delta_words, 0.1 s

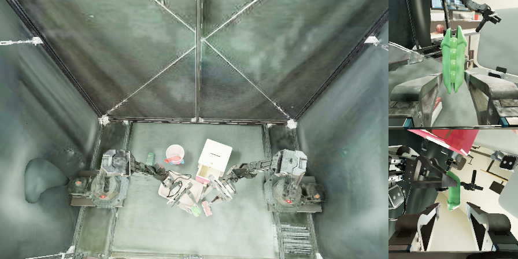R 50 1073 148, -74 2 -67, 61 41 -67, 41. L -5 1099 117, 69 2 -72, -72 1 -69, 31. Camera 1237, 0 90 44, 100 0 0

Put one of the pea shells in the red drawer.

R left 2 up 3 near 7 ccw 1 tipleft 1 close 1 L down 5 away 1 tipnear 1 close 12
